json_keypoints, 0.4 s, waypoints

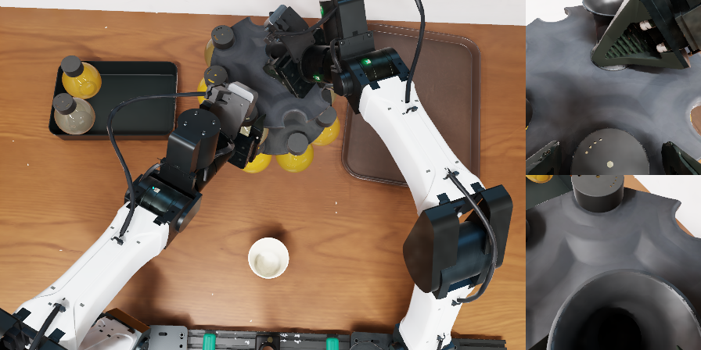R 485 6 232, 44 62 -65, 82 -57 2, 38. L 381 55 237, 81 -42 -42, -46 -89 -1, 59. Camera 37 26 905, 33 0 -94, 3 -100 2
{"right": {"points": [431.8, -68.0, 309.6, 461.1, 22.7, 231.1, 509.1, -10.6, 232.2]}, "left": {"points": [283.9, 105.2, 286.9, 362.5, 20.0, 236.9, 399.0, 89.7, 237.3]}}

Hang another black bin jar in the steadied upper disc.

{"right": {"points": [430.6, -68.5, 312.6, 461.3, 21.8, 234.5, 507.8, -10.4, 236.0]}, "left": {"points": [284.5, 105.7, 286.5, 363.2, 20.8, 235.7, 399.7, 91.6, 236.4]}}
